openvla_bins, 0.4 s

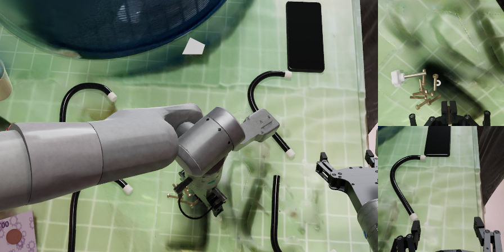R 267 57 899, -6 -52 85, 100 -5 4, 70. L 22 124 939, 0 39 92, 68 68 -28, 3. Camera 965, 0 -39 -92

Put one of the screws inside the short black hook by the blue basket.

128 128 128 128 128 128 255 113 116 134 131 130 133 0
